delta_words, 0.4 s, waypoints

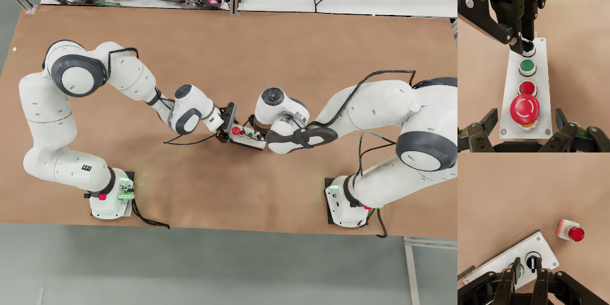R 142 1081 396, 1 100 1, 69 0 -72, 29. L 35 1122 418, 55 82 -16, -27 0 -96, 88. Camera 1180, 1 96 28, 100 -1 0

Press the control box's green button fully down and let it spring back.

R right 41 up 77 near 15 tipnear 1 open 4 L right 9 up 62 near 2 tipaway 0 close 4
